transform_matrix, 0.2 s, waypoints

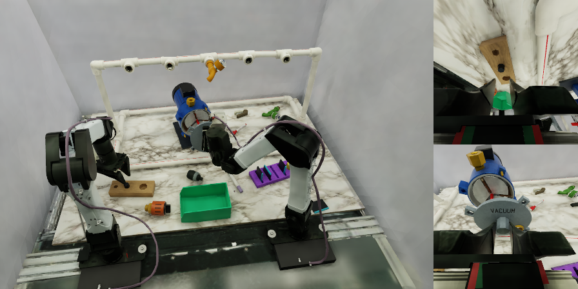R 372 -50 154, 99 8 -14, 7 -99 -10, 28. L 269 287 82, 2 -1 -100, 93 -36 2, 33. Camera -425 22 886, 71 -9 -70, -12 -99 0
right matrix: 0.147 0.067 0.987 0.372 -0.085 -0.993 0.080 -0.050 0.985 -0.095 -0.141 0.154; gripper: 0.028
left matrix: 0.359 0.933 0.018 0.269 0.933 -0.359 -0.006 0.287 0.001 0.019 -1.000 0.082; gripper: 0.033

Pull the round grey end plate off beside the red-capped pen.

right matrix: 0.200 -0.103 0.974 0.371 -0.288 -0.957 -0.042 -0.075 0.937 -0.273 -0.221 0.171; gripper: 0.000
left matrix: 0.361 0.933 0.009 0.264 0.933 -0.361 -0.005 0.287 -0.001 0.010 -1.000 0.094; gripper: 0.034
